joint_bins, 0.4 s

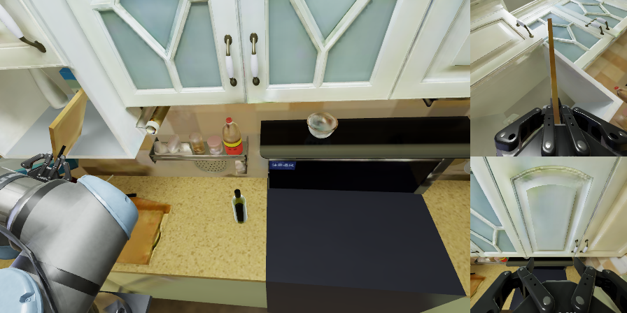R joints -117 -60 -128 -29 113 -17, 370 -528 1194, 84 1 -55, 1 -100 0, 87. L joints -10 -160 -90 -181 25 -65, 444 630 794, 87 -30 40, 4 -75 -66, 11. Camera -2 -1 1292, 64 14 -76, 9 -99 -11

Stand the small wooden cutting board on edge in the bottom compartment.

128 128 128 128 128 128 255 119 122 129 100 128 150 0
